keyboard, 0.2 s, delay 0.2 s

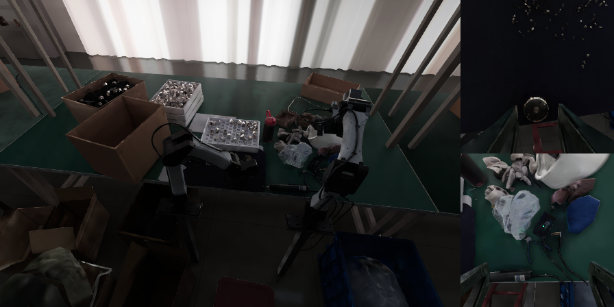R 443 613 715, 6 88 48, 99 0 -13, 98. L 44 883 640, 10 93 36, 97 -1 -24, 40. Camera 918, 0 72 70, 100 0 0

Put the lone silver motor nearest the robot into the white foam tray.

L> x1
